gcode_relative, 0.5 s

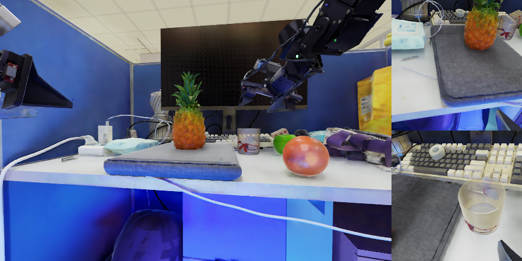R 488 -186 154, 86 30 -42, 24 -95 -19, 87. L 240 213 127, 89 -40 -21, -38 -92 12, 88. Camera -30 -18 99, 100 1 -2, 1 -100 0

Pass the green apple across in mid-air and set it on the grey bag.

T1 G91 G1 X18.3 Y-54.4 Z-20.6 A2.0 B8.7 C-12.0 S87.7
